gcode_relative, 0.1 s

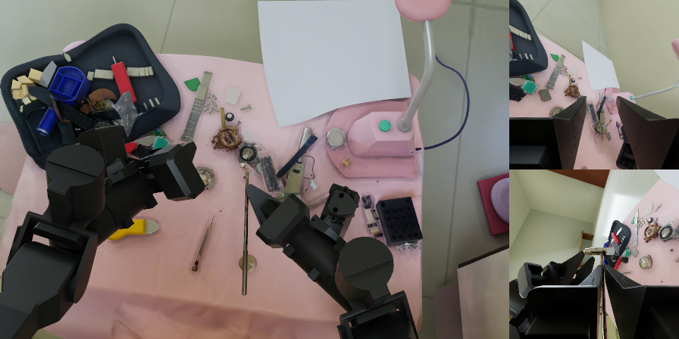R 297 -1 139, 63 77 -13, 9 -24 -97, 2. L 340 100 148, 74 -49 -46, -2 -70 71, 37. Camera 84 -25 917, 30 3 -95, 11 -99 0

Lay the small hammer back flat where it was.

T1 G91 G1 X-4.0 Y-2.2 Z4.4 A4.4 B1.9 C-0.4 S0.0
T2 G91 G1 X-13.3 Y-9.3 Z4.1 A-7.7 B0.8 C0.1 S36.3
